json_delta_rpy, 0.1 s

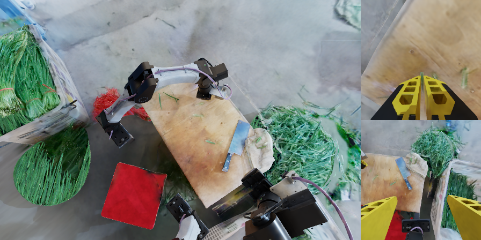R 276 -325 311, 51 -2 -86, 0 -100 3, 94. L 460 81 38, 13 -15 -98, -82 -57 -2, 4. Camera 105 -113 898, 19 21 -96, 75 -66 0

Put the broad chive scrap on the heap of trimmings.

{"left": {"grip": 0.00}}
